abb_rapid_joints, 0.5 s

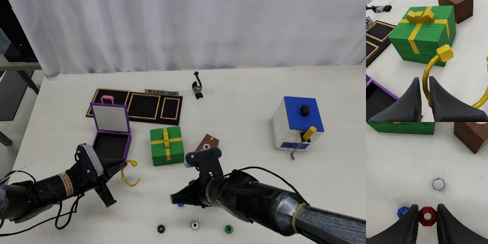R joints 48 105 -55 -10 20 42, 269 -8 64, 32 28 -91, 30 -94 -18, 17. L joints 11 105 -24 65 -54 -1, 319 190 82, 61 -63 -48, -78 -58 -23, 4. Camera 75 18 655, 56 3 -83, 5 -100 0
T_ROB_R: MoveAbsJ [48.5,104.8,-55.0,-10.2,20.4,42.3], vmax, fine, tool0;
T_ROB_R: g_MoveTo 17.1;
T_ROB_L: MoveAbsJ [10.7,105.0,-23.7,65.4,-53.9,-1.2], vmax, fine, tool0;
T_ROB_L: g_MoveTo 4.3;

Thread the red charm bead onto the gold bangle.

T_ROB_R: MoveAbsJ [43.4,116.1,-81.0,41.7,36.3,6.6], vmax, fine, tool0;
T_ROB_R: g_MoveTo 3.0;
T_ROB_L: g_MoveTo 0.0;
